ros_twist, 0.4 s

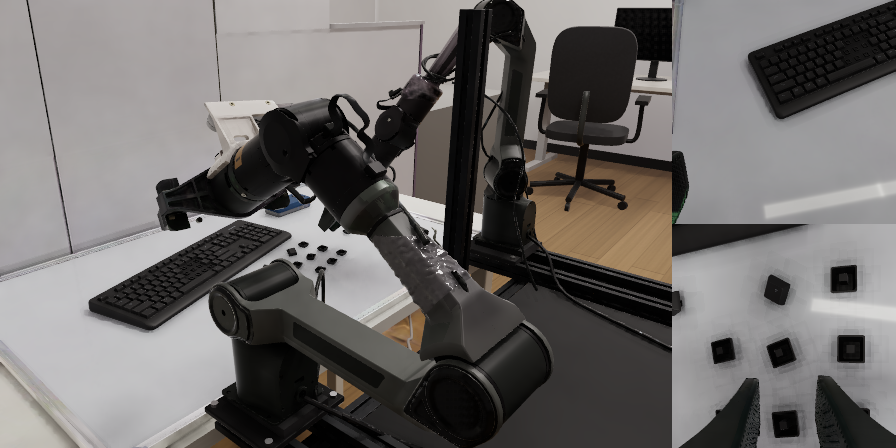R 259 -98 81, 43 36 -83, 18 -93 -32, 25. L 103 291 253, 83 -10 -55, -15 -99 -5, 100. Camera -427 667 480, 61 -70 -36, -75 -66 0

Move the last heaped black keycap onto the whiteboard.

right_twist: {linear: {x: 0.049, y: -0.112, z: 0.004}, angular: {x: -0.14, y: 0.40, z: -0.16}}
right_gripper: {position: 0.024}
left_twist: {linear: {x: 0.000, y: 0.000, z: 0.000}, angular: {x: 0.00, y: 0.00, z: 0.00}}
left_gripper: {position: 0.100}
